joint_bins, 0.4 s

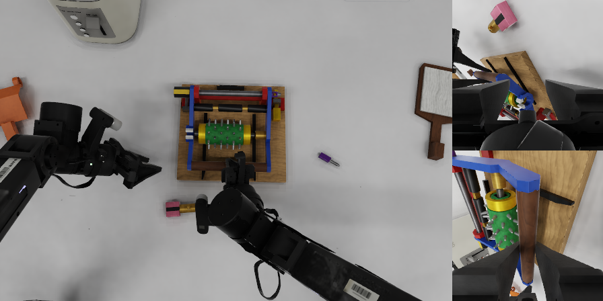R joints 57 95 50 -1 28 -52, 299 -3 57, 73 26 -64, -66 0 -75, 19. L joints -4 96 56 -39 47 18, 299 155 59, 9 -74 -67, 47 62 -63, 49. Camera 160 5 759, 24 0 -97, 2 -100 0

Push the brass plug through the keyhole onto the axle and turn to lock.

128 128 128 128 128 128 0 133 119 103 139 139 191 144
